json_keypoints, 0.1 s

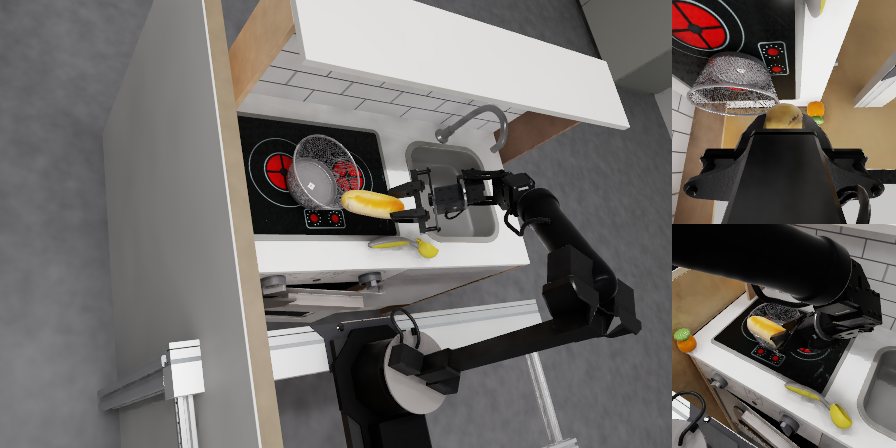R 239 -24 111, 8 73 -68, -100 10 -1, 29. Camera 1 500 697, 28 -55 -79, -19 -84 52
{"arm": {"points": [230.2, -112.4, 191.6, 264.0, -26.8, 110.8, 214.8, -22.0, 110.3]}}

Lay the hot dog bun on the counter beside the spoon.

{"arm": {"points": [208.8, -100.6, 167.4, 225.2, -12.3, 87.1, 205.3, -10.9, 87.1]}}
